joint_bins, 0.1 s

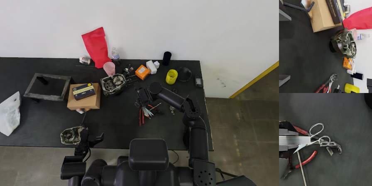R joints -81 -10 92 -63 -159 58 -75, 451 17 98, 0 -2 -100, 39 -92 2, 22. L joints 59 15 42 -158 28 46 -24, 260 334 137, 79 -21 -58, -27 -96 -2, 107. Camera 61 30 1219, 41 1 -91, 2 -100 0

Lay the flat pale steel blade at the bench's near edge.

130 118 128 111 126 117 124 0 128 128 128 128 128 128 128 255
